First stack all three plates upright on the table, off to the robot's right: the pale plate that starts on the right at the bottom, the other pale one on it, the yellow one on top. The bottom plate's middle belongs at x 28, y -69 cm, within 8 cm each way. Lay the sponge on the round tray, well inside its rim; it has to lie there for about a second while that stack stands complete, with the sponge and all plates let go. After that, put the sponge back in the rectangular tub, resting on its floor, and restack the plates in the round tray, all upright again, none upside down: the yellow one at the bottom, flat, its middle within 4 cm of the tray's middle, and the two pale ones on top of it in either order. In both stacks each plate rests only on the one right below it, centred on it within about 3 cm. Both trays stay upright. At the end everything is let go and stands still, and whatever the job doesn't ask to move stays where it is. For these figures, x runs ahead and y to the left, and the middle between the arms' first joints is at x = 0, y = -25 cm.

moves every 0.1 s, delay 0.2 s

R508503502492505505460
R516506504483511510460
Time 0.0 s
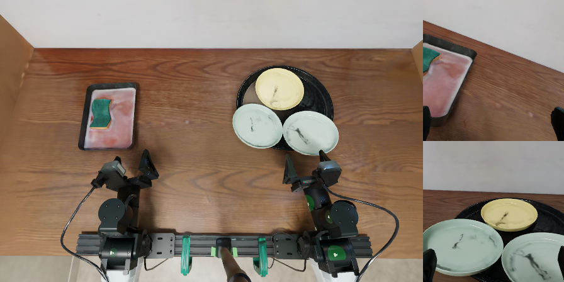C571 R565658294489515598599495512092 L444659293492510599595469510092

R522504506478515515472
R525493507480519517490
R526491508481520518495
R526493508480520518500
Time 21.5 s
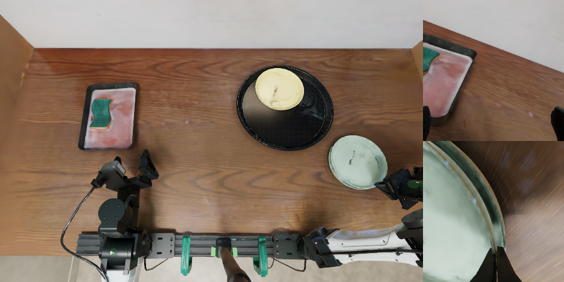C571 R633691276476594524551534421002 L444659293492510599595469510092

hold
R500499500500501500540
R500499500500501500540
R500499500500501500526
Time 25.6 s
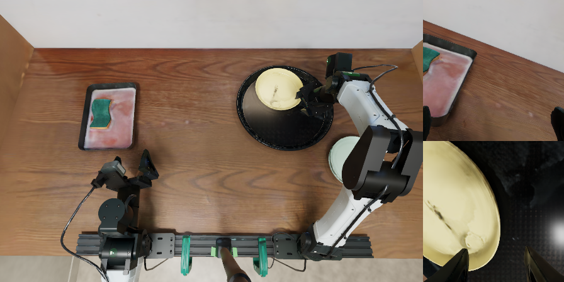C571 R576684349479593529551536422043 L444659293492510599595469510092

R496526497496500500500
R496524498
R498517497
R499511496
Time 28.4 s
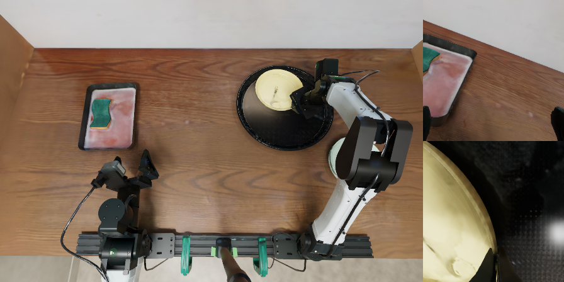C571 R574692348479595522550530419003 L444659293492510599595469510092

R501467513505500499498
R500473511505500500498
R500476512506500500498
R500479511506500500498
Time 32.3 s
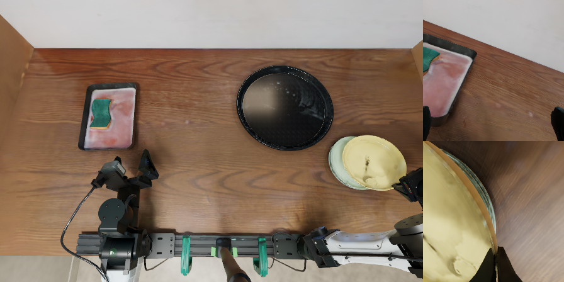C571 R638680274486597521553525419002 L444659293492510599595469510092

R489520495499499508498
R490519495499499508498
R490519495499499507498
R490519495499499507498
R491515496499500506498
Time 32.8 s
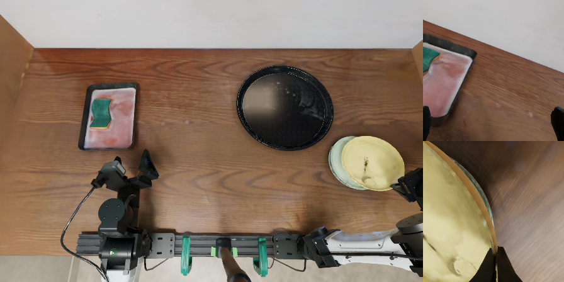C571 R638682273485597520553525419002 L444659293492510599595469510092

R495508498500500504498
R498503500
hold
hold
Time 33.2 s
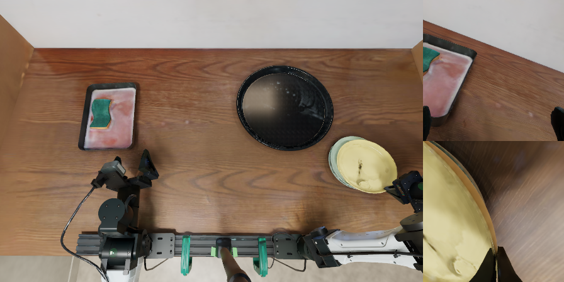C571 R636685272480596519552527419002 L444659293492510599595469510092

hold
hold
hold
R500500500500500500540 L490504509494500501488
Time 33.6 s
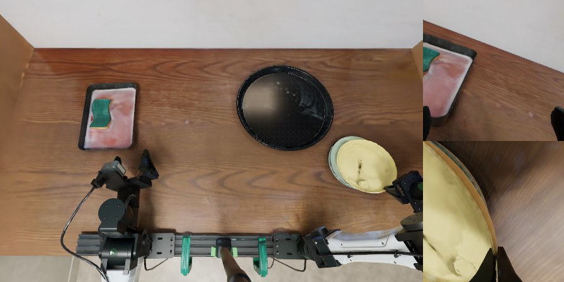C571 R636685272479596520552528419002 L444659293492510599595469510092

R500500500500500500540 L481509518488500501488
R500500499500500500526 L473517528479502502494
L474512534477506503500
R501490497498500499500 L473505539478508504500
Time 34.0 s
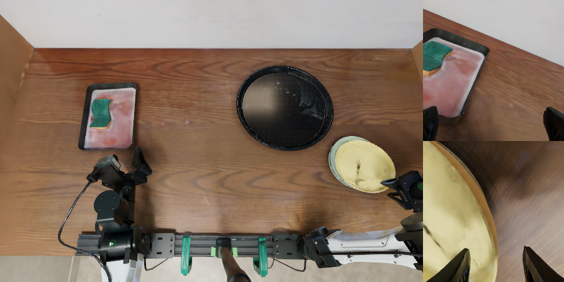C571 R636685273479596520551528419042 L436664297486524596593470521080

R503481495 L471503541479508505500
R507467494497500497500 L468502542480507506500
R516454494497500493500 L465504541480506507500
R518455495497500490500 L463503542480506507500
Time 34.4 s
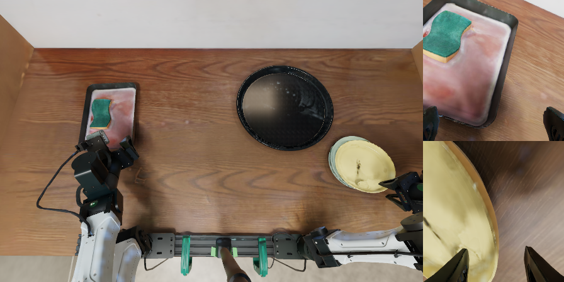C571 R634683271474595518550529418042 L425671309489554584593476527080

R517459495498500489500 L460504542480505507500
R513470496498500491500 L457505542480504508500
R511478497499500492500 L455506541479503508500
R509484497499500493500 L458505536482503509500
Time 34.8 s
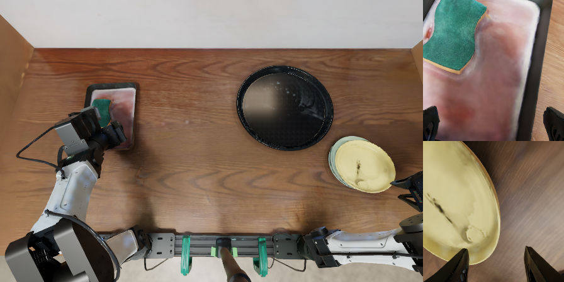C571 R636674270477596516550526418042 L416674320492573568594483528080

R508485497499500494500 L462503531486502509500
R508485498499500494500 L474500518492502507500
R508484498499500494500 L482497509497501506500
R507487499500500494500 L488497503499501505500
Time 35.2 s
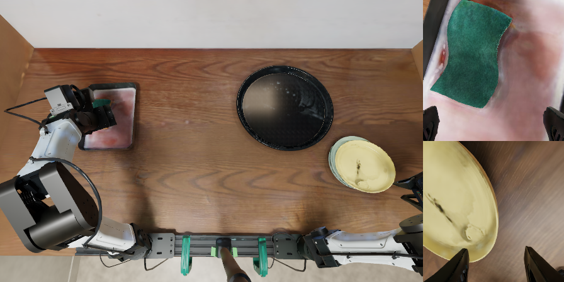C571 R637673270478596515550525417042 L405678332491586551596493528080

R504491499500500496500 L491497503500500504500
R501496499 L491497503500500503500
R501500500 L492497503
L493498503
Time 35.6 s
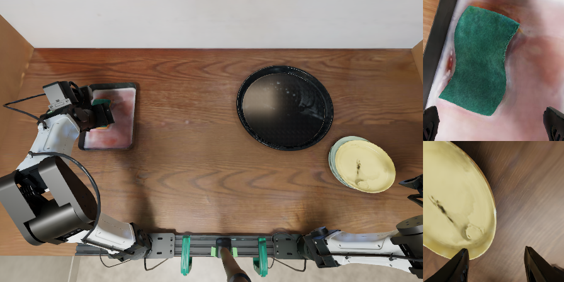C571 R638670270483597515552522417042 L404677332489586550596496528080

L496500501
hold
hold
hold
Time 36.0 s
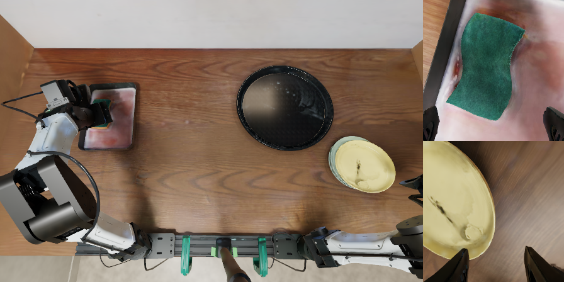C571 R639670269483597515552522417042 L403677333488586550596497528080

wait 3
L497509506500501500500
L494518512500502500500
L493526517500503500500
L493528518500503500500
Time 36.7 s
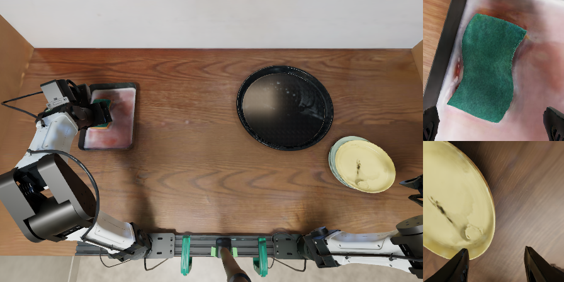C571 R639670269483597515552522417042 L402678334488586550596498528080

L495524518501503500500
L496522517
L498518515
L499515514
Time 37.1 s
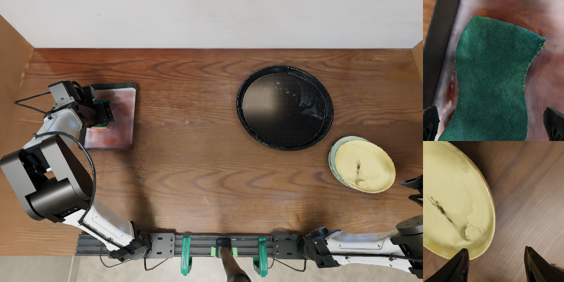C571 R639670269483597515552522417042 L399689339488586549597499526080

L500512512
L500511513
L502507509
L503503507
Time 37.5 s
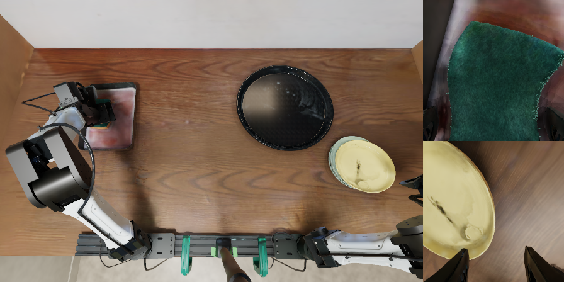C571 R639670269483597515552522417042 L398694342488586549597498526080

L503501504
L502501504
L502501504
L502501504
L502501503
L501501502
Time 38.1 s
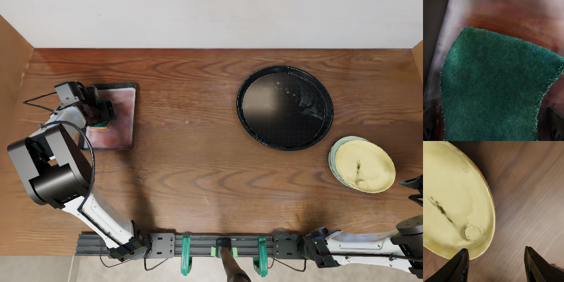C571 R639670269483597515552522417042 L397695344489586550597497525080

hold
hold
hold
L500500500500500500460
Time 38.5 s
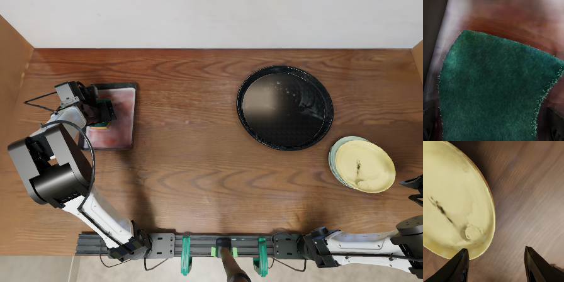C571 R639670269483597515552522417042 L397695344489586550597497525080

L500500499500500500460
L501499499500500499480
L502500499500500499485
L502500499500500499486
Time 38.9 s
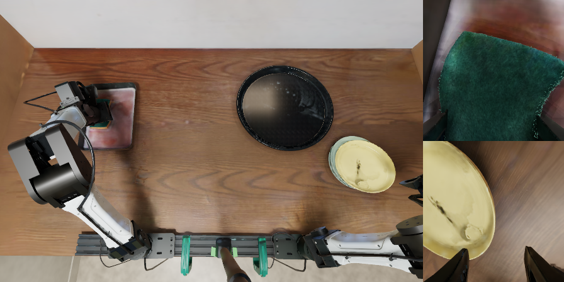C571 R639670269483597515552522417042 L397695344488585551597498525055

L502499499500500499486
L501493501
L501487502
L503476504
L504467506
L507455508503500501490
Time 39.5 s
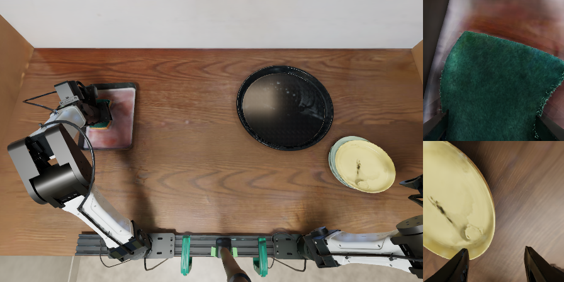C571 R639670269483597515552522417042 L397695343490587548597497525054

L511445510505500502490
L509449513507500503490
L504458513508499503490
L501472507506499502490
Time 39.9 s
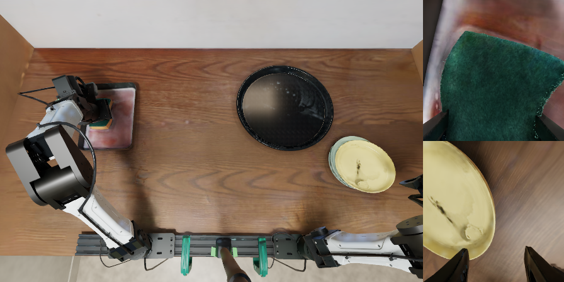C571 R639670269483597515552522417042 L400689343492589545597496525054

L500479503504499502490
L500480503504499502490
L500480503504499502490
L501482503503499502490
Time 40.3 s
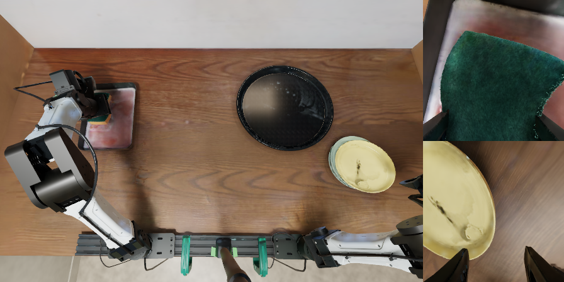C571 R639670269483597515552522417042 L400685345491587548597497525054

L501487502
L501493502
L500498501
hold
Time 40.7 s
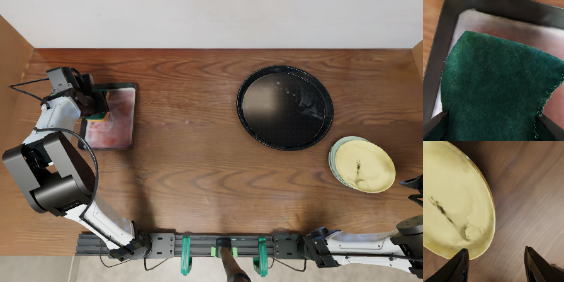C571 R639670269483597515552522417042 L401681345489586550597498525054

hold
L514495501500503500490
L527492500500506500490
L551490499501511500490
L568493495500514499490
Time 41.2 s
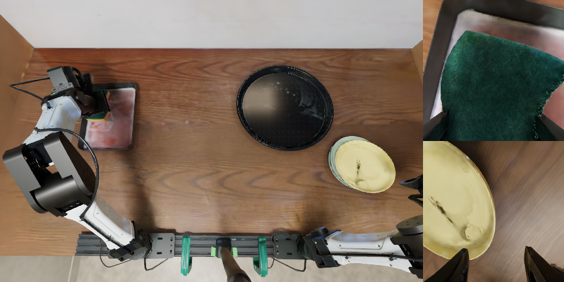C571 R639670269483597515552522417042 L404679346490586550597498523054

L580505488498515499490
L582514487496515498490
L580518485495514499490
L577518485496514499490
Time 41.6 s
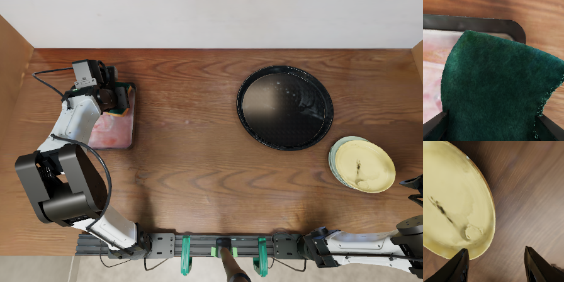C571 R639670269483597515552522417042 L429673347499584554600498505054

L576516485497514500490
L575515486497514500490
L575515486497513500490
L574516486497513500490
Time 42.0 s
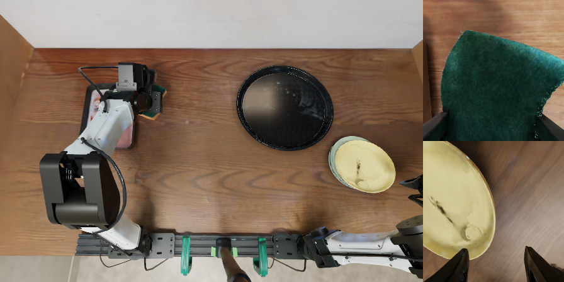C571 R639670269483597515552522417042 L457674345510584553599498485054

L574517487497513501490
L574517490497513501490
L575517495497513501490
L574520496496513502490
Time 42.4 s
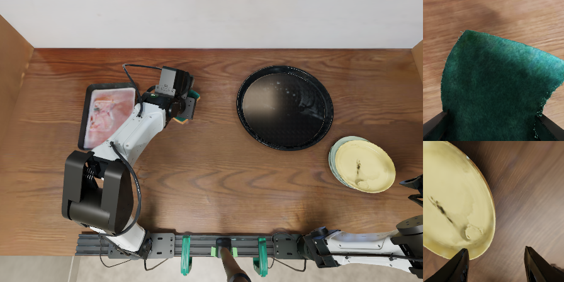C571 R639670269483597515552522417042 L481674341519584551595498469054

L574522494495513503490
L574523494496514503490
L575522495497514502490
L574523495497514503490
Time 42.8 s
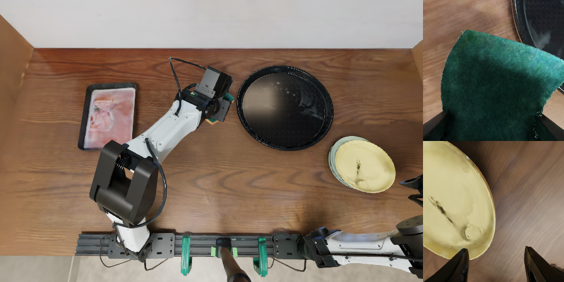C571 R639670269483597515552522417042 L512674340529584546587498450054

L574524495496515503490
L575526495496515503490
L567531497497514503490
L558537499497513503490
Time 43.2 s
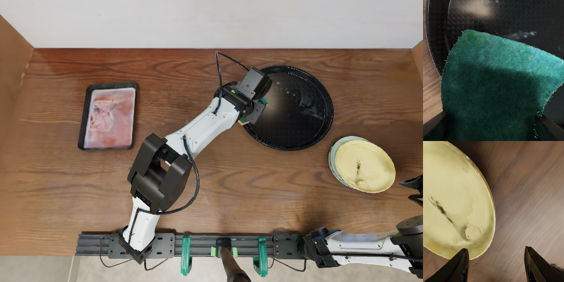C571 R639670269483597515552522417042 L535674339535584541578498438054

L539549503497509503490
L526559507497506503490
L512558507496503504490
L507551506497503503490
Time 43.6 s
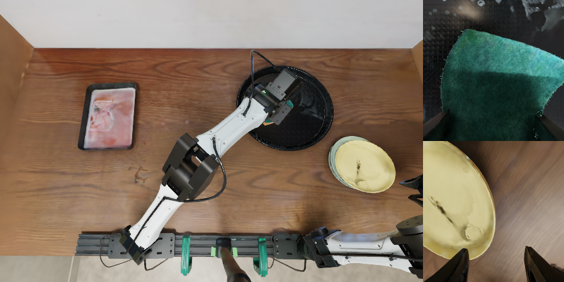C571 R639670269483597515552522417042 L555680340539584538572498430053

L505540503497503502490
L504534503498503502490
L503530501498503502490
L501529499497503503490
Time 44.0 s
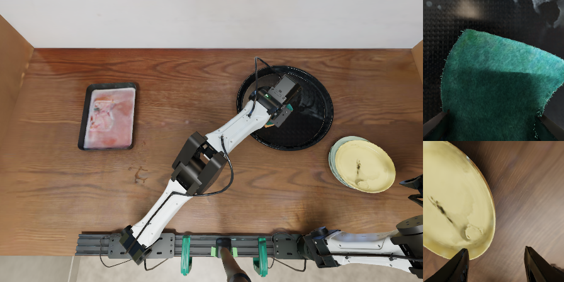C571 R639670269483597515552522417042 L557688342539584538571498430053

L499529498497503503490
L499528497497503503490
L498529496496503503490
L498529496496502503490
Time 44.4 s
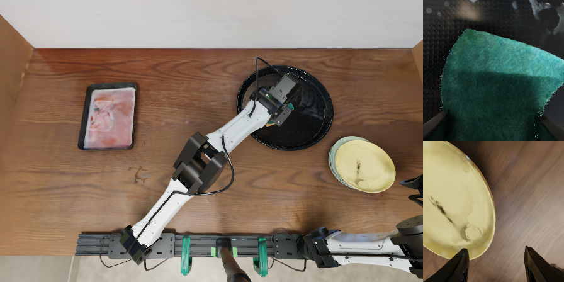C571 R639670269483597515552522417042 L558688343539584538571498430053

L498526497497502503490
L499517498498502502490
L499507499
hold
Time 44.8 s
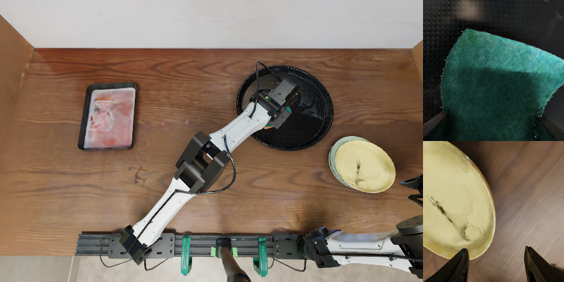C571 R639670269483597515552522417042 L557695342537586535570499429053

hold
hold
hold
hold
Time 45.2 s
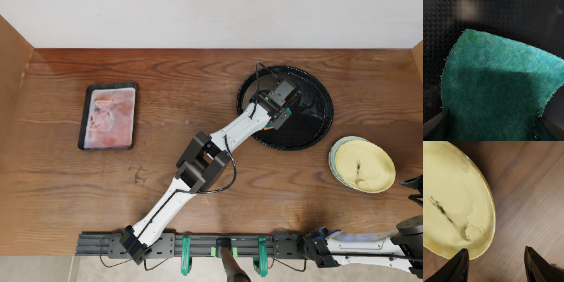C571 R639670269483597515552522417042 L557695342538586535569498428053

hold
L499500499500499500530
L499500499500499500530
L498500499499499501519
L498498500
L495487496
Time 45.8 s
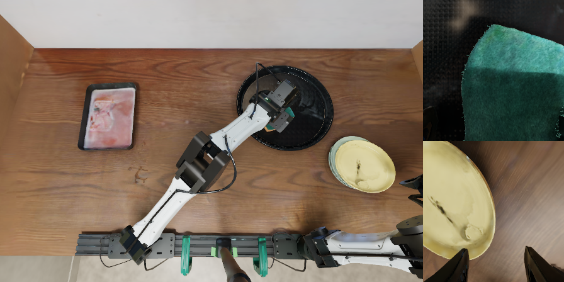C571 R639670269483597515552522417042 L557695342538586535569498428082

L492477492
L486463487
L484449485
L486439487503499497500
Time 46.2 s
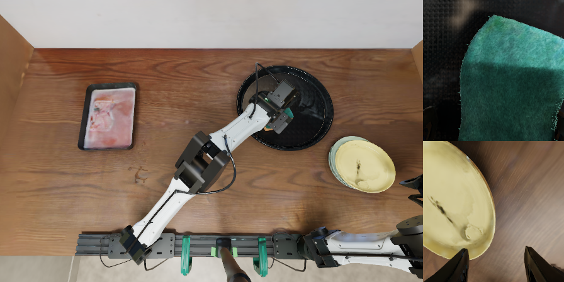C571 R639670269483597515552522417042 L555695340536587533569498428082

L487438488504499496500
L491457492503499497500
L494476495
L496491497
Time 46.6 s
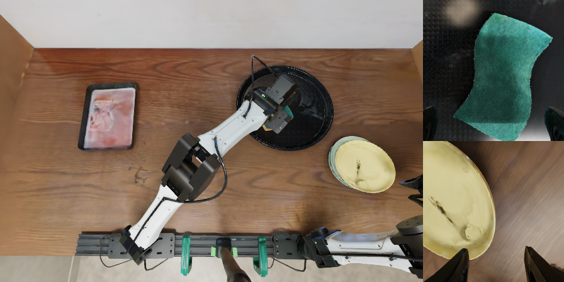C571 R639670269483597515552522417042 L551679335538586535569498428082

L496495498
L498492499
L498492499
L499491500
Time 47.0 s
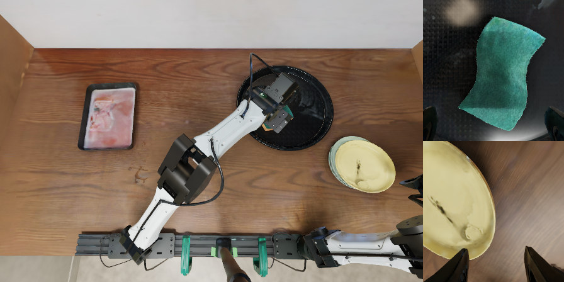C571 R639670269483597515552522417042 L550679334537586534569498428082

L499492500
L500492500
L500495500
hold
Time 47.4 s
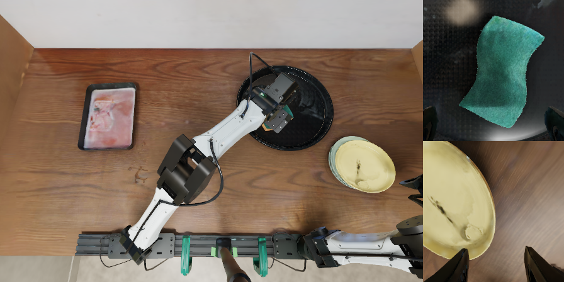C571 R639670269483597515552522417042 L550677334538586534569498428082

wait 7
L505511501500505500500
L510520503500509500500
L515530505500512501500
L518541505499514501500
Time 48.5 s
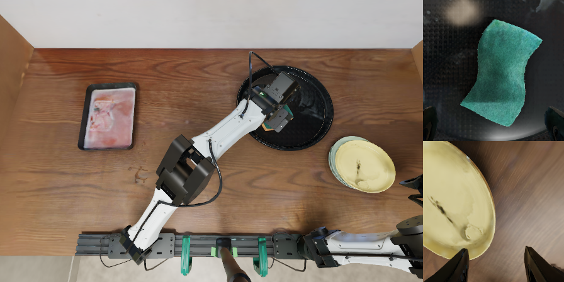C571 R639670269483597515552522417042 L551676335539585535569498427082

L519547508499511502500
L519542510499508501500
L518531511500505500500
L517525511501504499500
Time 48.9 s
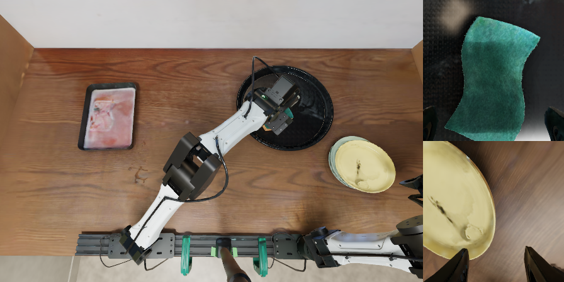C571 R639670269483597515552522417042 L554685335541586530563498422082

L515523509501504499500
L513525508500503500500
L510522506500503500500
L507518503
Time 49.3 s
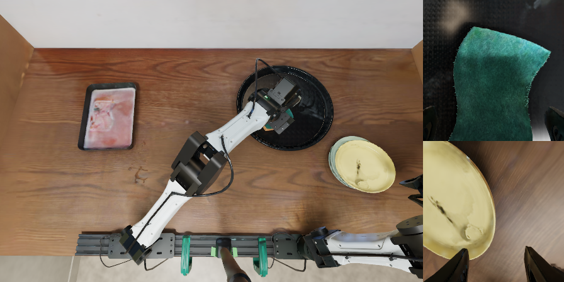C571 R639670269483597515552522417042 L558690339542586531562498421082

L505515502
L505513502
L505513502
L505513502
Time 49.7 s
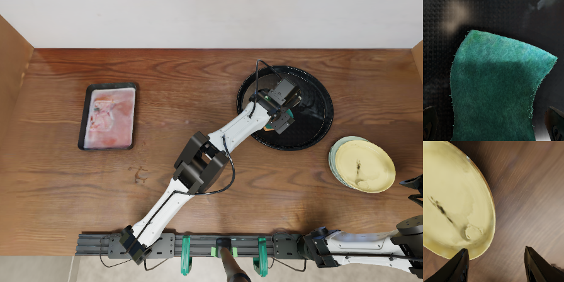C571 R639670269483597515552522417042 L558692339542586530562498421082

L504512501
L502509501
L502503501
L502498501
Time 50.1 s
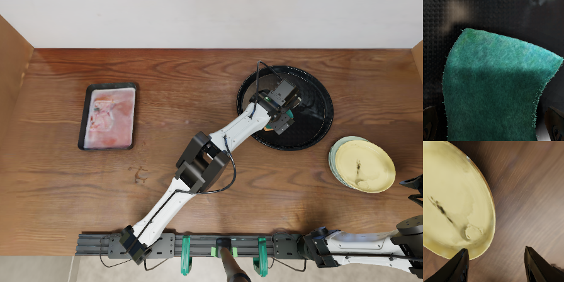C571 R639670269483597515552522417042 L559696339542586529560498420082

hold
hold
hold
L500500501500500500460
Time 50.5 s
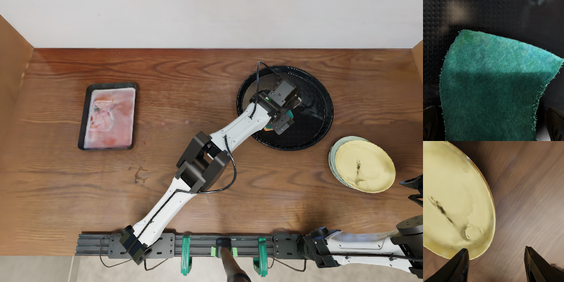C571 R639670269483597515552522417042 L559695340542586529560498420082

L500500500500500500460
L500500500500500500479
L499501499500500501486
L499501499500500501486
